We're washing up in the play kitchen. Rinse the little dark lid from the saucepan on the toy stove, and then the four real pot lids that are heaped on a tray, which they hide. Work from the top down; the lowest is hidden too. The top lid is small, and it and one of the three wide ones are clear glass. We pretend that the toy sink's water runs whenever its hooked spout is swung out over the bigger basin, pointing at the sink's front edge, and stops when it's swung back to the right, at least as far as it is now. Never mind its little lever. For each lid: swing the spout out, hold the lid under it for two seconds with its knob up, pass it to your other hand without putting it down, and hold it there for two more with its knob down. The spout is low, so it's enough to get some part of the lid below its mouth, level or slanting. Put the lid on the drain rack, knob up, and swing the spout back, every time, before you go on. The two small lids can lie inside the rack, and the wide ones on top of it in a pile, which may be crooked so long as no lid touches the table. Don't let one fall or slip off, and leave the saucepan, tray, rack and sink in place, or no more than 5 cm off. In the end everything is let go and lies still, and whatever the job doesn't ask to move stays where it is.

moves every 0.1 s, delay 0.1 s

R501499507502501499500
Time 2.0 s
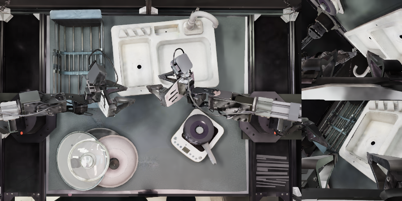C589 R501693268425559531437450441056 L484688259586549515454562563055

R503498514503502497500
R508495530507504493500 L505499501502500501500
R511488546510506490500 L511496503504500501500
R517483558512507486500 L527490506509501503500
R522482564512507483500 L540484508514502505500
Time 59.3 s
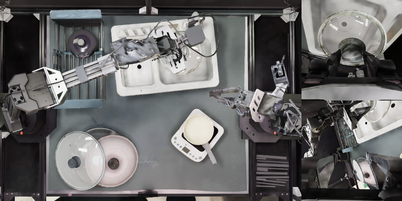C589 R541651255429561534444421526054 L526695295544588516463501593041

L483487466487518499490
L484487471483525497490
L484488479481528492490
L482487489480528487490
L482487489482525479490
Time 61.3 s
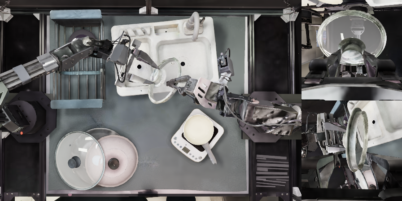C589 R515668263429562534444421526054 L506675271591517463537505593041

R502500502501500501460 L501507499
R502500503501500501460 L501506501
R502499503500500501460 L500503500
R503499503500501500478 L500502500
R502498502500501501485 L500503500
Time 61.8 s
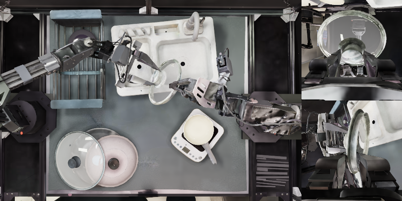C589 R515669263429562533444421525016 L506676271591518462537507593041

R501497502500501501485 L500502501
R502497502500501501485
R501497501
R501497501
R501497501
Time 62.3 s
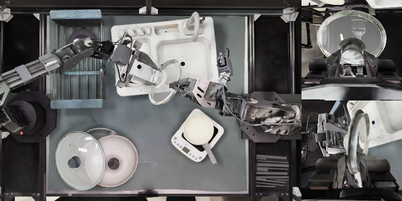C589 R515669263429562534444421525016 L506676271591518462537507593041

R500498501
R500498501
hold
R500498501
R500498501
hold
hold
R500498501
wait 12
L500500499500501500516
L500500499500501500516
L500500499501500500514
R497505496501497498490 L501497500
R497506495501497497490 L502497500
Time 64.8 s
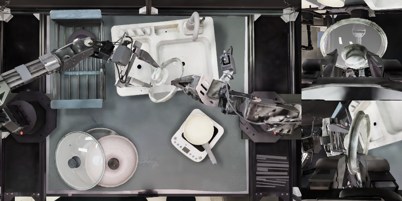C589 R516667265428560535446420527015 L506677271591519462538506592055

R497506495500498498490 L501496499
R497505495 L501497499
R498502495 L501497499
R498502496 L500498499
R499501497 L498498501
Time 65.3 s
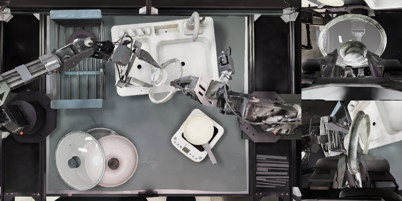C589 R516668265429561534445421526015 L506677271591518462537507593055

L495497503
L484496511
L473493519
R501501500500498498490 L460489530
R501501501499496497490 L453489535
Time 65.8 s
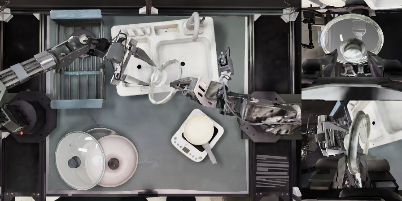C589 R515669264429561534444421525015 L501676274590518461538507592055

R502502502498491495490 L455490533
R504502506497488493490 L460492528
R506504508496483489490 L473495518
R507505507495479486490 L483496511
R509504506495475482490 L491498504
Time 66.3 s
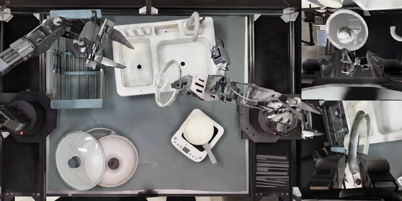C589 R517672264433572518429430512015 L485673285591518462537506593055

R509503505495472480490 L495498503
R511501505497469478490 L497498504
R512498506500468477490 L497499503
R513497507503468477490 L497499503
R513496507506468477490 L497499503
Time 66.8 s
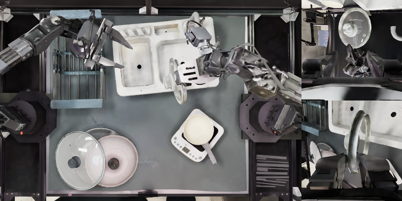C589 R522675266460591492413459473015 L484672285591518461538506592055

R515498508510469478490 L498500503
R514499507513469478490
R514503506516468479490
R514505507518469480490
R514508508521470482490
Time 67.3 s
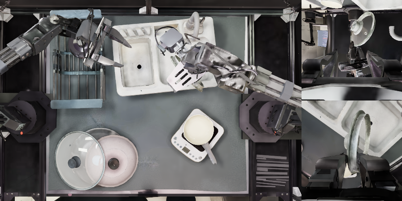C589 R528677270497600500430498429015 L484672286591518462537506593055

R514510509523470484490
R516516510525471485490
R518520511527472487490
R519520512530472490490
R519520513531472493490
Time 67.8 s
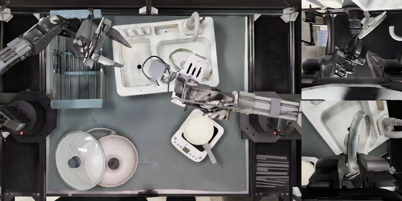C589 R533686274512592538472540413015 L484672286591518462537506593055

R517520513532473496490
R517520513533474498490
R515515512529478500490
R514510510525481501490
R511504508517489501490
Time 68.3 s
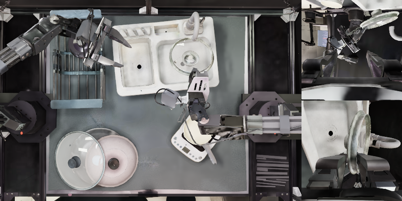C589 R538696279493565575505576435015 L484672286591518462537506593055

R508501506511494501490
R506498505506498501490
R505497504504499501490
R505496503
R505496502
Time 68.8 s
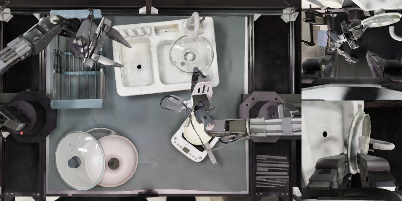C589 R539697280486556581510583445015 L484672286591518462537506593055

R505496502
R504497502
R504499501
R502500501
hold
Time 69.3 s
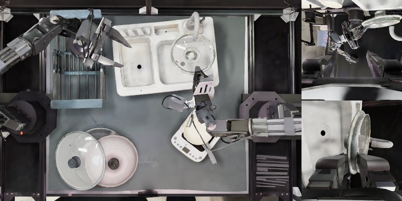C589 R541696281486555582509584446015 L484672286591518462537506593055

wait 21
R500499500499501500490
hold
R497496497492506499490
R494492496487509499490
R490486494479516500490
R488481492473521501490
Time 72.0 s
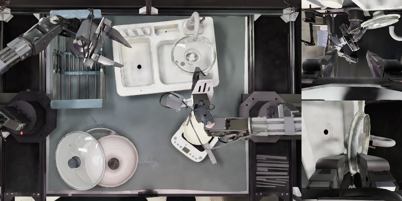C589 R540695279492563577506577437015 L484672286591518462537506593055

R486477489469525504490
R485474488468527506490
R484473487468528508490
R483473487469528510490
R482476487471528513490
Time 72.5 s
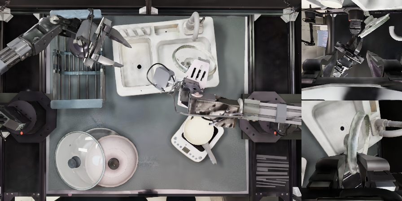C589 R536685275512590541472543414015 L484672286591518462537506593055

R481478487473529516490
R481481488475530519490
R481483488477530520490
R481485489479530523490
R481485489482530525490
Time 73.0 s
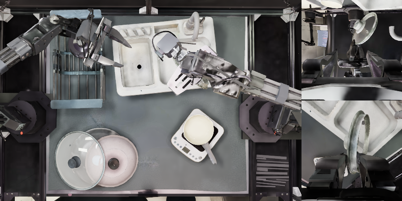C589 R529678270500600501428501430015 L484672286591518462537506593055

R482486489486530527490
R483490488487531527490
R483492489490531528490
R484493490493532529490
R484492491496532529490 L501499499
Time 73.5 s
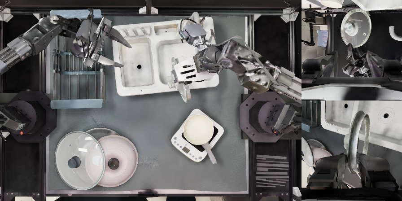C589 R523675267462592492411461476015 L484672286591518462537506593055

R484491491499532528490 L503500497
R484488490502529526490 L511500490
R485487490504526524490 L517499483
R488487492506521520490 L525499475
R490488495507517516490 L528499472
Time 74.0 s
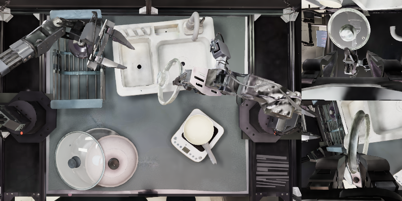C589 R518672265434573519430431520015 L487672284591518463536506593055

R492491496506511511490 L524500476
R493493497506506507490 L519499482
R495496497504502504490 L511500490
R496497497503499502490 L506501495
R497498497502498502490 L504501498
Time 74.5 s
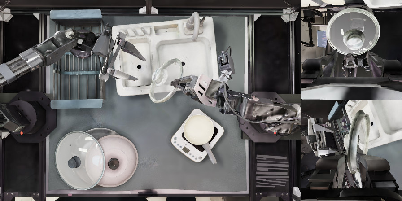C589 R516669265430563534444422527015 L495672276591518463537506593055

R497498497 L503501498
R497499496 L503501498
R497498496 L503501498
R498499497 L502501498
R498499498 L502500499
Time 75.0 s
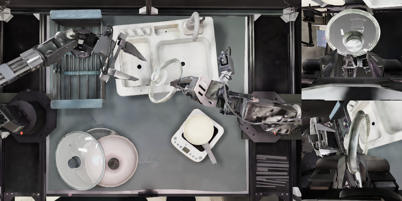C589 R516669265429561534445421526015 L495672276591518463537507593055

hold
hold
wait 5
L503501499
L505502499
L512505496499501499500
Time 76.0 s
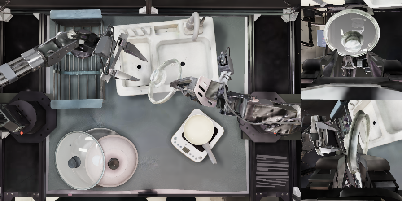C589 R515668264428561534445421525015 L496672275591518463537507593055

L518506495
L521507493
L522507492
L519507492
L515505493
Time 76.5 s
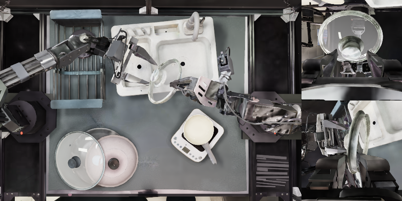C589 R515668264428561534445421525015 L504675273591517462538508592055

L509503496
L505502498
L502500499
L501500500
hold
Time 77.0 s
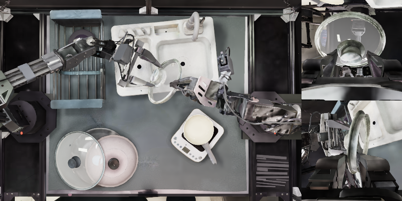C589 R515668264428561534445421525015 L507677271591517462538508592055

hold
L500499499500501500460
L500499500500500500460
L500499500500500500460
L500499501500500500461
L500499501500500500461
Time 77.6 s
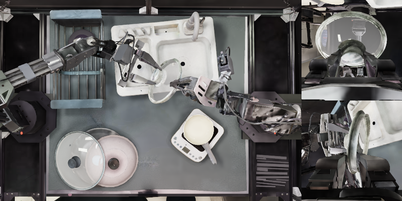C589 R515669264428561534444421525015 L507677271591517461538508592040

L500499501500500500461
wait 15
R500499499500500500540
R500500499500500499540
R501500500500500499533
R501501502500501499513
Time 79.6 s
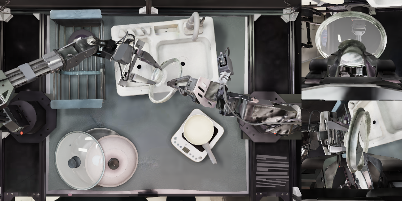C589 R515668264428561533445421525048 L508676271591517461538507592040

R501501503
R501500503
R501501502
R501501502
hold
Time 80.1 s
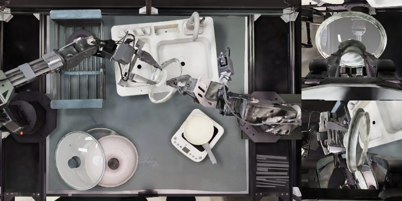C589 R515668264428561534444421525055 L508676271591517461538507592040

hold
R501500500
R502499499 L500502499
R508492497
R514484494
R518477490 L498502499500501502490
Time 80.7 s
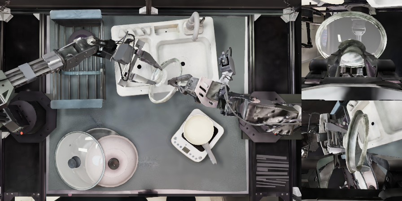C589 R517667264429562535444421526055 L508676271591517461538507592040

R519475487 L496502500500501504490
R515483492500497499500 L487502502499503511490
R511490499501496497500 L480500504499504517490
R509499513501494492500 L470497508501503525490
R510504526501493488500 L463495509503502529490
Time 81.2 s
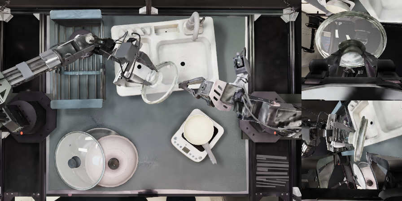C589 R524661262430563532441423522055 L503681271584531456539519590040

R513509542501489483500 L459496507507497532490
R514513550501487478500 L457497507510493532490
R516515557501485475500 L457498506513487529490
R517515558500483474500 L458500504515483526490
R518515558500483473500 L458502501516479521490
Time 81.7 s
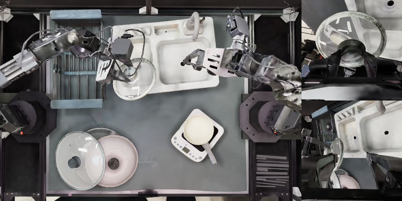C589 R530666282448582525416445503055 L485683274562571468516529594040

R518513559501483473500 L457506500517477519490
R515512551502485476500 L453509503515478515490
R514512544502487480500 L449511505513479512490
R508515529501491487500 L441513508509479509490
R504518518501495493500 L437516509507479509490
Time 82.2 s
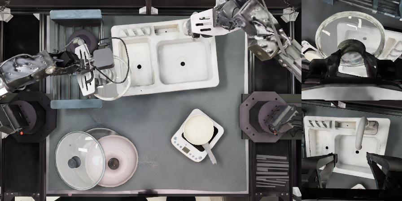C589 R536674305477596518404481480055 L463686274546589501475512596040

R500523509501498498500 L436516510505480509490
R497528505 L435517511504480509490
R498529501 L444518510503483508490
R499526500 L455517509503486507490
R500517498 L472522507502491505490
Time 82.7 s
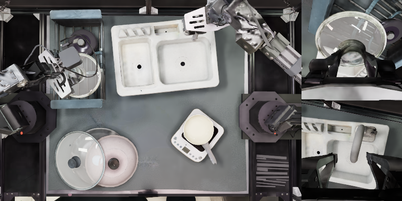C589 R536685310480596519404485478055 L437692276532593516448503586040

R501510498 L484526505502495503490
R501505497 L494536504501498502490
R502503497 L497542504
R502501497 L499546504
R501501497 L499548503
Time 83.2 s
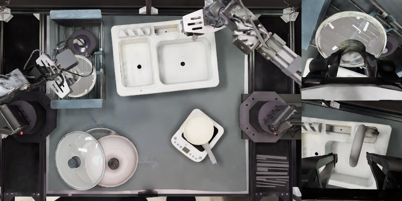C589 R535688310480596519404485477055 L432704277529594519443501582040

R502501497 L499543503
R502501497 L498539502
R501500497 L498530502
R500498498 L498523502
R500497499 L498515502
